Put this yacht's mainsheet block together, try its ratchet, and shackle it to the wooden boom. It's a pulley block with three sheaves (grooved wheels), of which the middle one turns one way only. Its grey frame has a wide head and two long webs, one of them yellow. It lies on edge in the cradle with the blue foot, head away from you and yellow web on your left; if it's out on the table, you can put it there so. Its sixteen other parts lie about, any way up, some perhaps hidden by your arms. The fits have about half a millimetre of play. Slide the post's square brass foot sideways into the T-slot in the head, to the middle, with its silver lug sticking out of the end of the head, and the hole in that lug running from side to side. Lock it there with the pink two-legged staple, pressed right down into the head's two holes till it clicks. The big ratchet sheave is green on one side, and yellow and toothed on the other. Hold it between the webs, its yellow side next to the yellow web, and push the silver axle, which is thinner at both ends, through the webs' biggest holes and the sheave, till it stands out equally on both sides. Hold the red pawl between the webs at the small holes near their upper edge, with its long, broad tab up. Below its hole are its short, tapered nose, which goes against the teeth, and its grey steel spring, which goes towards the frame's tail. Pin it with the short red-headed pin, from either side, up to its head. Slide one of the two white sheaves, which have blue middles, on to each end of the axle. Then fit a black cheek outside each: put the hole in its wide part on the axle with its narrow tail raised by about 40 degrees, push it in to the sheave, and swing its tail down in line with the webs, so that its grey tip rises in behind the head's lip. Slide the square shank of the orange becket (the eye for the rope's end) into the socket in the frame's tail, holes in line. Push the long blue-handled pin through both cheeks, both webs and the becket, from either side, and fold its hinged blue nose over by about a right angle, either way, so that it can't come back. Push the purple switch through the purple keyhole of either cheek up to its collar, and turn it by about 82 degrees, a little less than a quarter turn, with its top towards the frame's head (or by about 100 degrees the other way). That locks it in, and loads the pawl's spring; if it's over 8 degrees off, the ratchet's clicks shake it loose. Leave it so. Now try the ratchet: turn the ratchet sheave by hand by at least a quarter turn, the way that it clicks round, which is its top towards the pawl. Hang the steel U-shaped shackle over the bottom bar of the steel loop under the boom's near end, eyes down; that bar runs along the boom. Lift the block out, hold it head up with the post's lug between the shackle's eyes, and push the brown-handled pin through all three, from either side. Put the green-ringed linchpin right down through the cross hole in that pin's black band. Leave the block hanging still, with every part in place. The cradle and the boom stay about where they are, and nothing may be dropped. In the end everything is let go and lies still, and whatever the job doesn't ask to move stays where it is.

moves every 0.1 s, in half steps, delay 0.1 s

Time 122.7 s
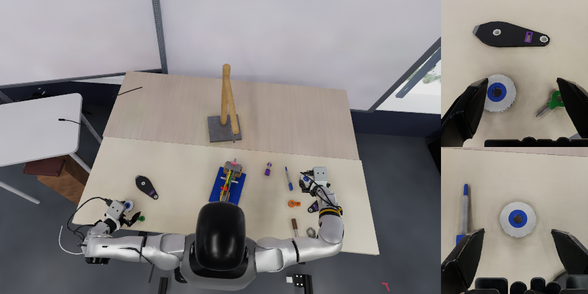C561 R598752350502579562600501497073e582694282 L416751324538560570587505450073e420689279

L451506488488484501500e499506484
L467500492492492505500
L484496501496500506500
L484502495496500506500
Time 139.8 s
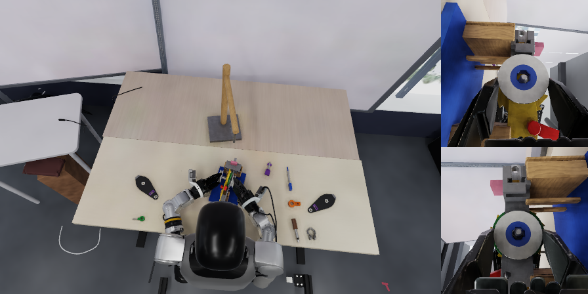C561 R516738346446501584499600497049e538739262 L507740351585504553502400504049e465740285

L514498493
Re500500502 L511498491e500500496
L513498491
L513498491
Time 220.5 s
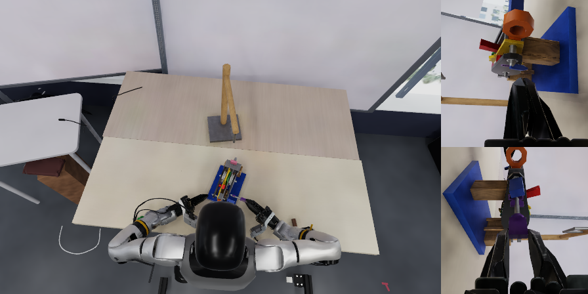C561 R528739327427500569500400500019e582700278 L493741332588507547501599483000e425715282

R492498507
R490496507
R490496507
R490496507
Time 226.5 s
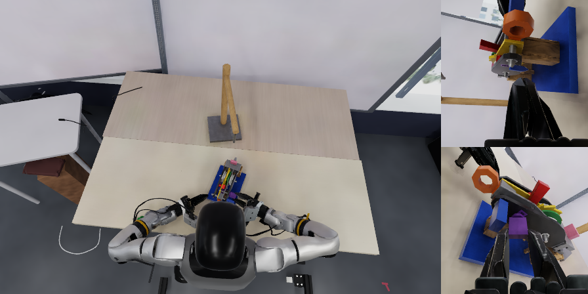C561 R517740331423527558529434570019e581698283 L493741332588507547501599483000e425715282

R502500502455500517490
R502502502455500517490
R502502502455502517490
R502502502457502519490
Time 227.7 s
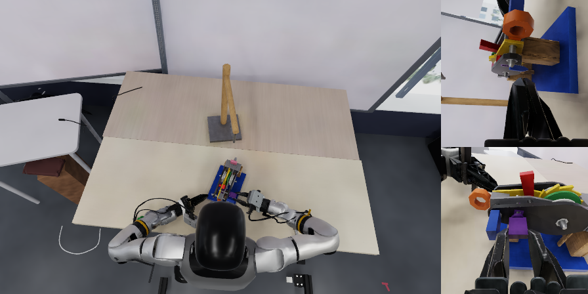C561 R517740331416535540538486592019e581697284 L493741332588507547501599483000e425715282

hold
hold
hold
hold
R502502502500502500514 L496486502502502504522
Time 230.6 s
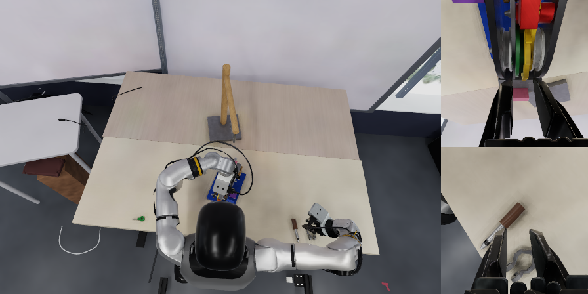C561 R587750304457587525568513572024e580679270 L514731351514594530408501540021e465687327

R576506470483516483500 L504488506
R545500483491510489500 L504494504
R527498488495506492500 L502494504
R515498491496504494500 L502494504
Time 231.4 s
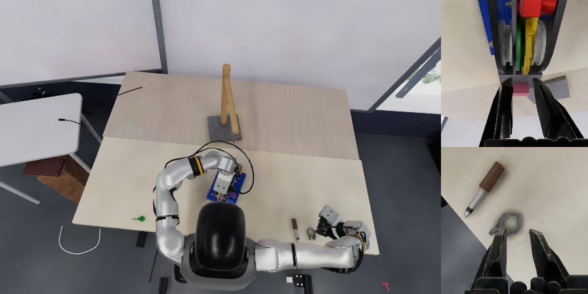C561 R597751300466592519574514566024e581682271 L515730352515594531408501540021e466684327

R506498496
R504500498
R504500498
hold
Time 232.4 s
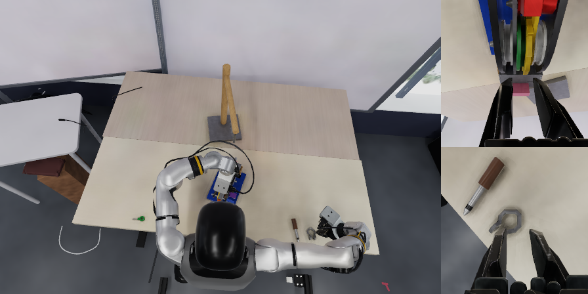C561 R597753299466592518574515565024e581683272 L515730352515594531408502539021e466684327

R492536505 L496522494
R496524504 L498514494500500500488
R496520502 L498508498502500500488
R498512500 L498506498500500502493
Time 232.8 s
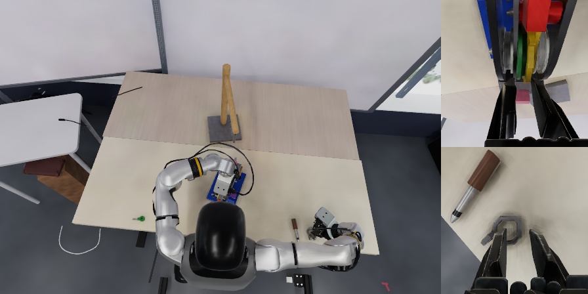C561 R596759300466592519575514565024e582687273 L515732352515594531408502539014e465686327

R500508500 L498506498
R498504500500500498476 L498506498
R498504500498500498476 L500506498
R496504498498500500489 L500506498500502500506
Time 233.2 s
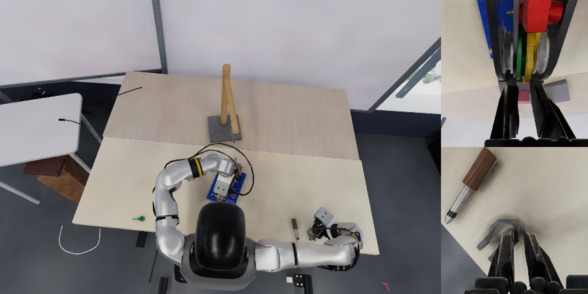C561 R596760301467592519575513565008e582687273 L515732352515594532408502539013e465686327

R496502498498500500495 L500506498
R496502500500500500495 L500504498
R496502500500500502495 L498504498
R500488498 L497500492
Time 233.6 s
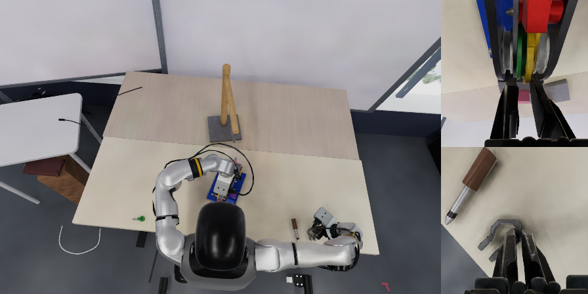C561 R596760301467593519575513564005e582687273 L515733352515594532408502539013e465686327

R504474498 L495496486
R504460498 L495496482
R504456504 L495496482e492484497
R498460506 L497498484e494482496
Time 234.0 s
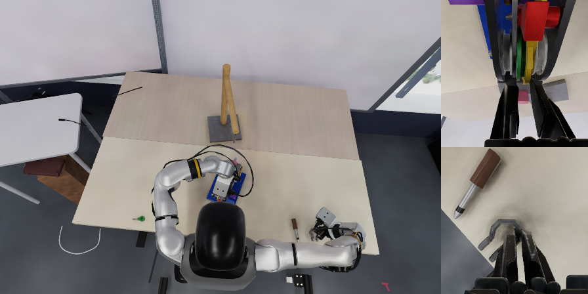C561 R597756300467593518575514564005e582684272 L514732351515593533408502538013e464686327

R498468504 L497500486
R498474504 L497500488
R500484504 L495500484
R500490506 L495500480
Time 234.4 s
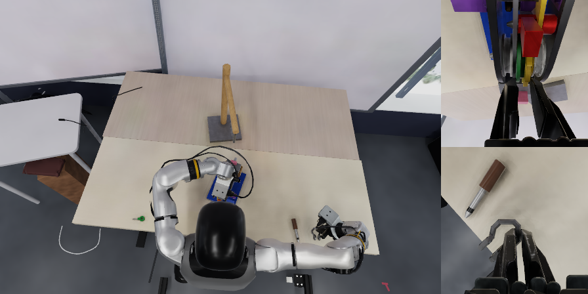C561 R597751299467593518575514564005e581681271 L514732349516593533408502538013e463684326

R500494506 L495500482
R500494506 L495504482
R502494506 L495506482
R502494506 L495506484e494490498
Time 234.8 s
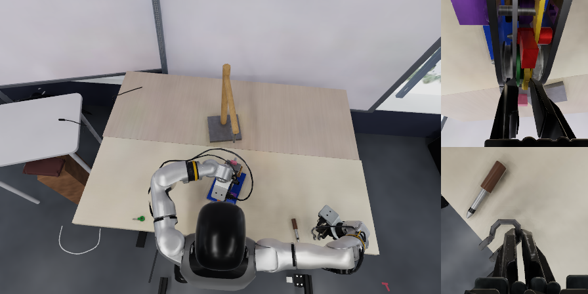C561 R597751300467593518575515564005e581681271 L513732347515593533408501539013e461683326

R502496504 L497504490e498488498
R502496502 L497504492
L498502494
L498502494
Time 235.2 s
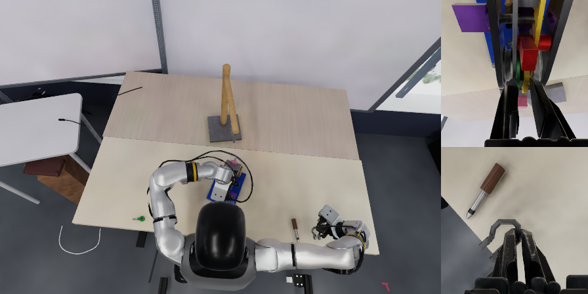C561 R597750300467592519575514564005e581681271 L512732346515593533408501539013e461682326

L498502494
L498502496
hold
hold
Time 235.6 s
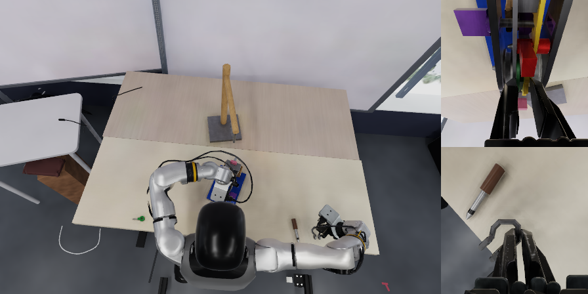C561 R597750300467592519575514565005e581681271 L512733345515594532408502539013e461682326

hold
hold
R483486519510498499495 L500500500500500500514
R467470539522496500495 L500500500500500500507
R439448569538494501495 L502496504
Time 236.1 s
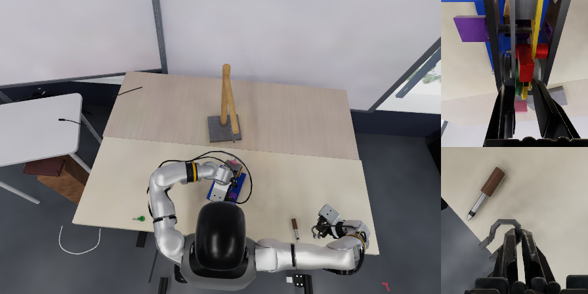C561 R596748302467592522575511565005e580679270 L512734345514594531408501540020e461682326

R418436588548492504495 L504494504
R405426599555492506495 L504494504
R401424601555490508495 L502496504
R403422601555492506495 L507492516
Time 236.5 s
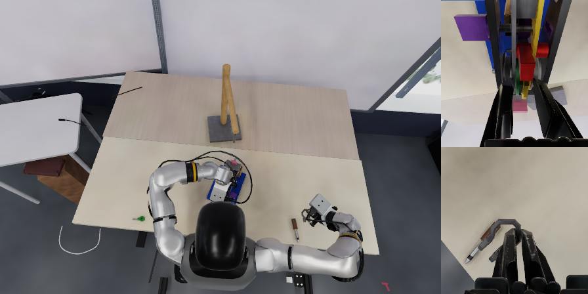C561 R584737316466582546573492568005e577672266 L512733345515594531408501539020e461682326

R403420603557492506495 L512486527
R403418601556492504495 L515492539
R405418599556490504495 L515502541
R405418597556490502495 L508506527
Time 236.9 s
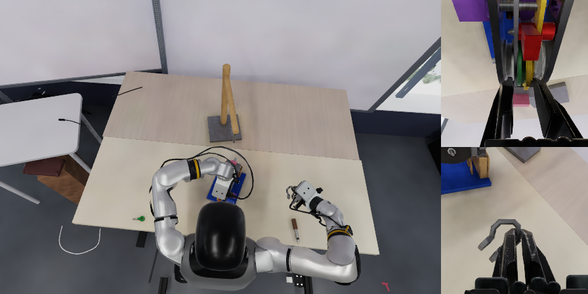C561 R569723335463561570572470563006e576670265 L514732349515594531408502540020e463682326

R405418597556490502495 L499506516
R407414597558492500495 L496502504502500502489
R407412597558492500495 L498502502502500502489
R409408597558492500495 L498502502502500502494
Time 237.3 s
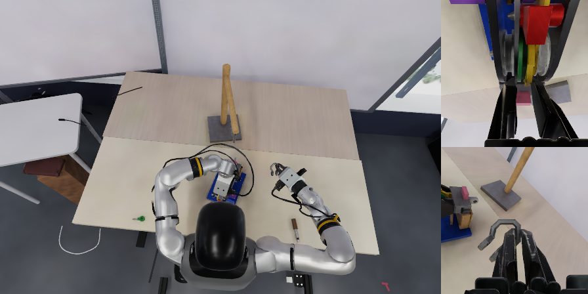C561 R553709352459534585570452553006e579677271 L515733351515594531408502539014e465683327

R413406595560492498495
R423404596562496497495
R425404594562498497495
R438412581554500496495 L498498494500500502506
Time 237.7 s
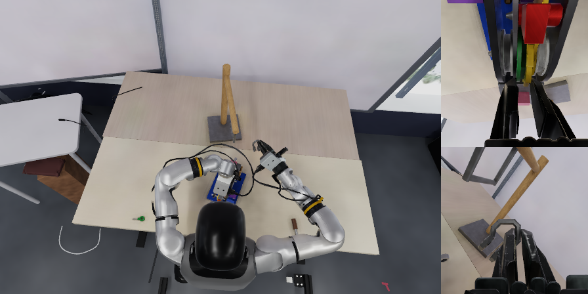C561 R536696370453504588569439539006e580689286 L515733351515594532408501539013e465683327

R449420566546502497495 L495496486
R461442539532502498495 L493494482
R463458517522500498495 L490494479
R476470502514500499495 L490496475
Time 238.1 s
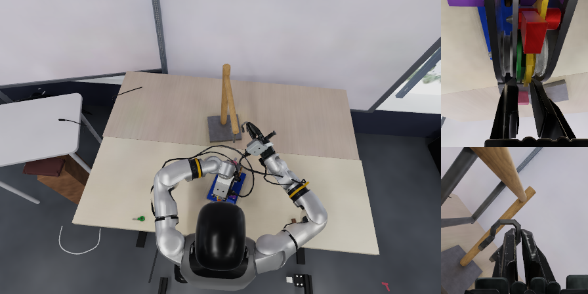C561 R528687381453486587568431525006e574695300 L514733350515593533408501538013e464682326

R482474497510498499495 L490498475
R486476497508496501495 L492502475
R486474495508496501495 L492506475
R484474495508496501495 L495506482
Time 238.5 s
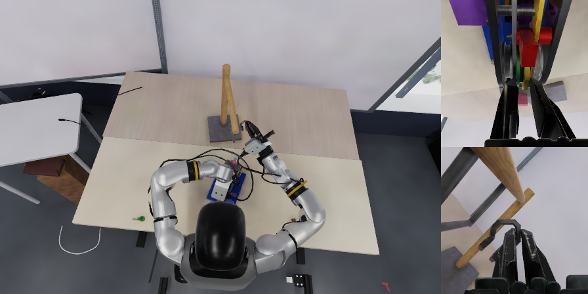C561 R527687382455485588568430523006e573696301 L513732347515593534408501539013e462682326

R483474493508496501495 L495506488
R488480495506496502495 L497504492
R492486497 L497504492
R496492498 L497504492
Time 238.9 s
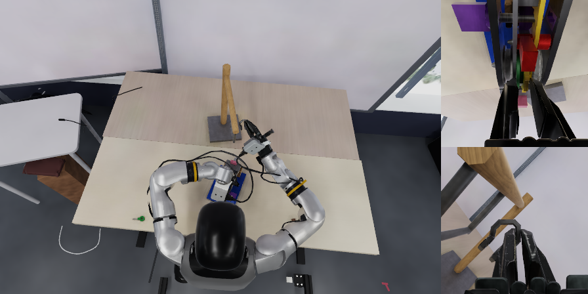C561 R526684381454483587568430522006e573695301 L512732346515593534408501539013e461682326

R498496498 L497504492
L498504494
L498504494
L500502496
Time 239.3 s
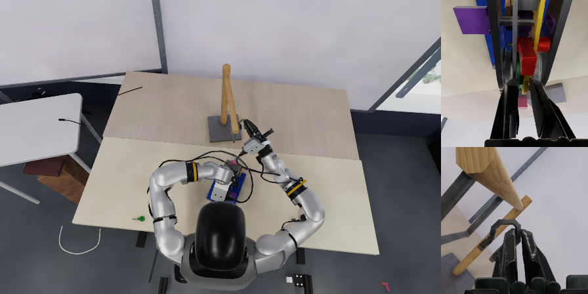C561 R525684381453482586568430522006e573695301 L512732346515593533408501539013e461682326

hold
hold
hold
hold
L500502500500502500514
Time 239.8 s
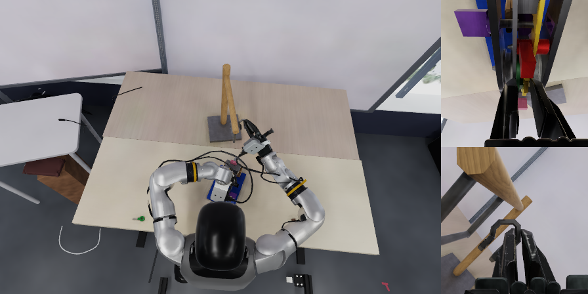C561 R525684381453482586568430522006e573695301 L512733345515594532408501539013e461682326

L500502500500500500507
L500496506
L500496506
L500496506
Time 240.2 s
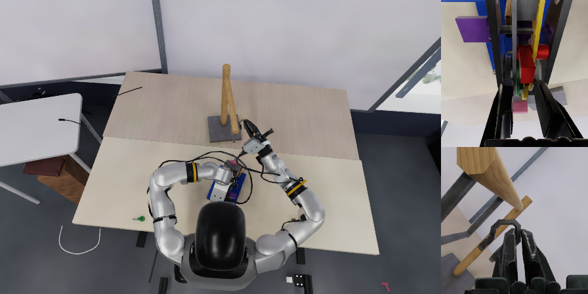C561 R525684381453482586568430522006e573695301 L512733344514594531408501539020e461682326

L500496504
L500496504
L507490516
L512486527
L515494537
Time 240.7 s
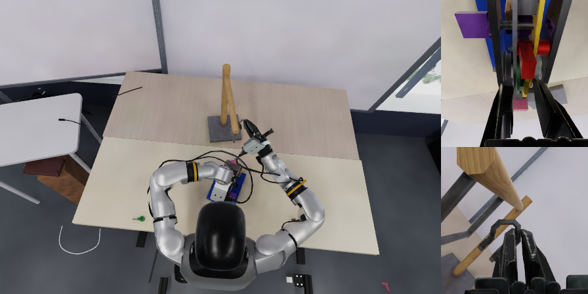C561 R525684381453482586568430522006e573695301 L513732346514594532408500540020e462682326

L513504539
L506508528
L499506516
L498504504500500500489
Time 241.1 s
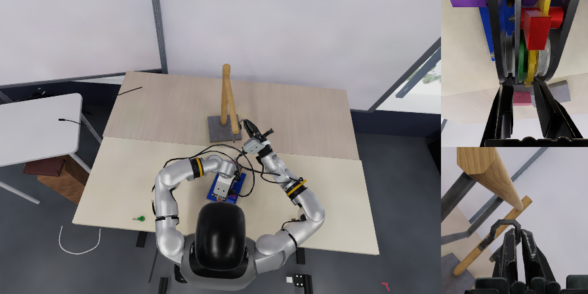C561 R525684381453482586568430522006e573695301 L515733351514594531408501540020e465682326

L498504502500500500489
L498502500500500500494
hold
hold
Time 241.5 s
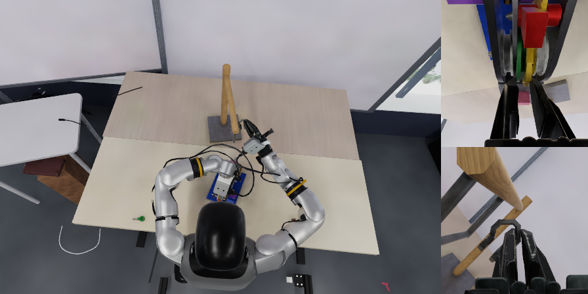C561 R525684381453482586568430522006e573695301 L515733351514594532408500540013e465682326

hold
L496500494500500500506
L495496488
R486500497 L493496482
R474500496 L492496478
R476500496 L495496482
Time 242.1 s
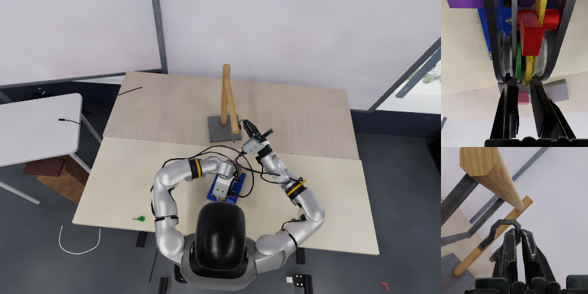C561 R524684381453482586568430522006e573695302 L514732350515593533408501539013e464682326

R476500498 L495498482
R478502498 L495500484
R476500498 L495502482
R480500497 L495502484
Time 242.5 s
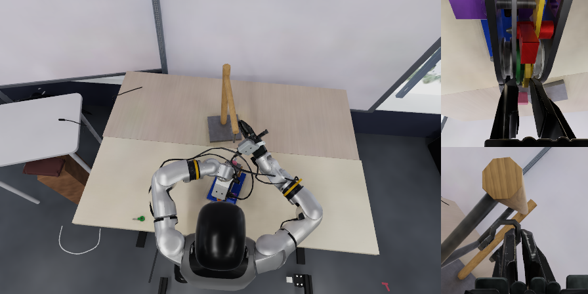C561 R520684380453482586568430522006e572696303 L513732348515593534408501539013e462682326

R482500499 L495504484
R482502499 L493506480
R484500499502500500495 L493508480
R488504499 L495506484
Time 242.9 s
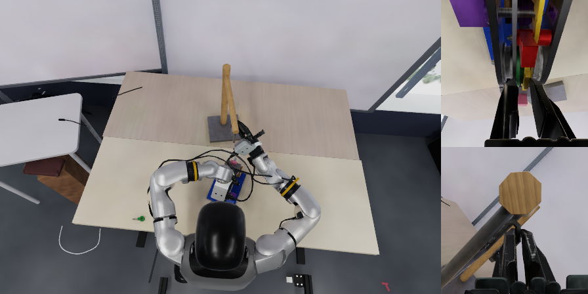C561 R518684380453482586568430522006e571696304 L513732347515593534408501539013e461682326

R492506499 L497506490
R494506498 L497506492
R496504498 L498504494
R496504498 L498504494
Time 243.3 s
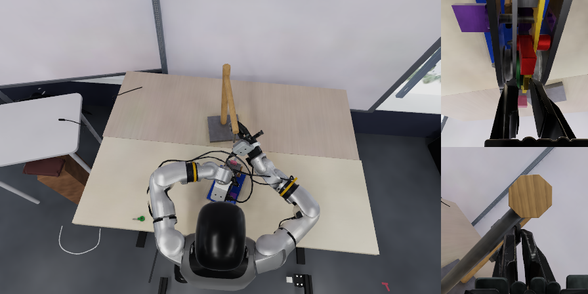C561 R517684380453481586568430522006e570696305 L512732346515593534408501539013e461682326

R496502498 L498504494
L500504494
L500504496
hold
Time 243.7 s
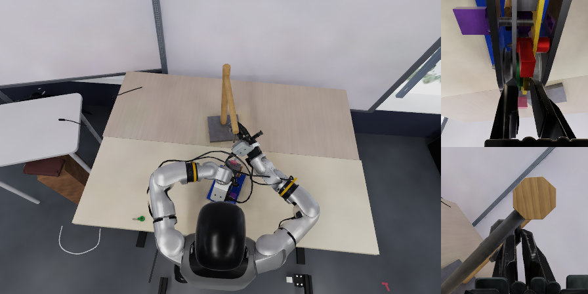C561 R516685380453481586568430522006e570697305 L512732346515593533408501539013e461682326

hold
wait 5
L500500500498500500514
L500500500500500500508
L502494504
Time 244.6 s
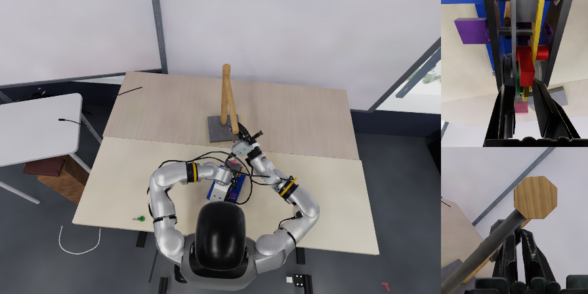C561 R516685380453481586568430522006e570697305 L512734344514594530409501541020e461683326

L503490508
L501492508
L500492506
L500494504
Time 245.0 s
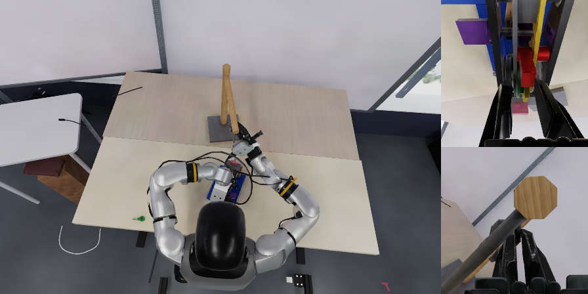C561 R516685380453481586568430522006e570697305 L512734344514594531408501540021e461683326

L498484500
L496476496
L481468493498500498500
L467466492
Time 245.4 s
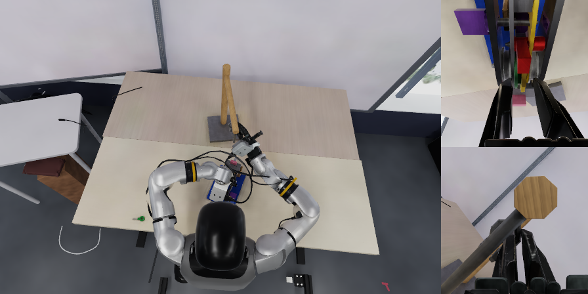C561 R516685380453481586568430522006e570697305 L511730345515593533408500540021e459681325

R500504502 L454478497493500492500
R500506502 L454492499491502489500
R502508502 L464502499491504487500
R504508504 L472506498493504490500
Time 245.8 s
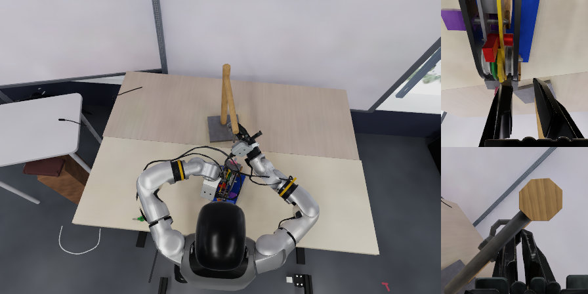C561 R516685380452481586568430522006e570697305 L503726346518593531408506538021e451679323

R502508502 L476506500495504492500
R502506502 L478506500495502492500
R502508502 L482506499496502494500
R502508502 L484504499496502494500
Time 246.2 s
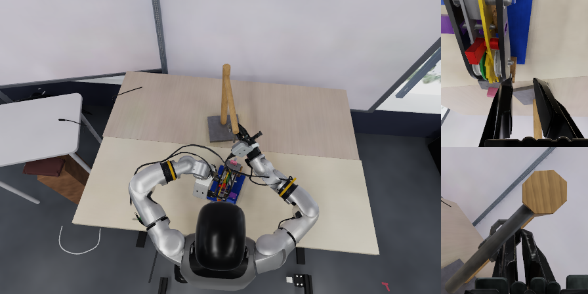C561 R516686380453481586568430522006e570697305 L498726346524593529409511539021e445680320

R502508502 L486506499496502494500
R502504502 L488506501
R502508502 L494504500
R502516502 L498504500
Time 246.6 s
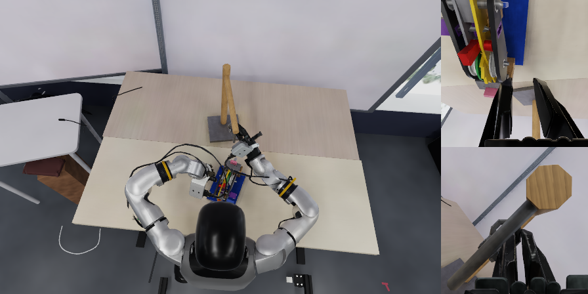C561 R516687380453481586568430522006e570698305 L496726347527592527409514540021e443680319

R502512500 L498504498
R502504500 L498504498
L498504498
hold
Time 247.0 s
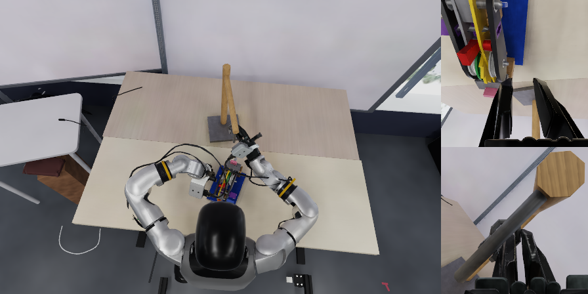C561 R516688380453481586568430522006e570699305 L496727347527592527409514540021e443680319

hold
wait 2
R502510500
R502516500
R504520502
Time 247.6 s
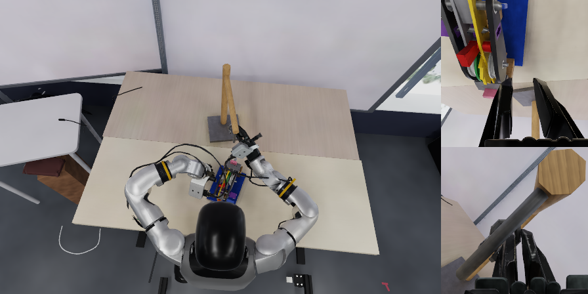C561 R516689380453481586568430522006e570699305 L496727347527593527409515540021e443681319

R504518502
R506514502
R506512502
R504510500
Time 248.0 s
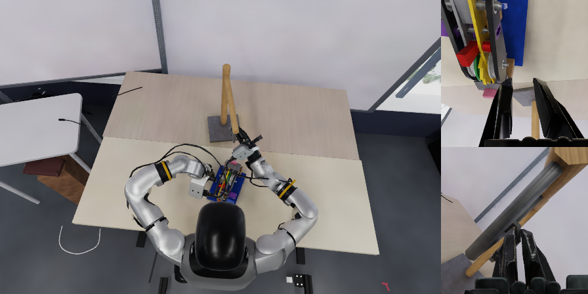C561 R517692380453481586568430522006e570700304 L496727347527593527409515540021e443681319

R504510500
R502506500
hold
R500500500500500500514
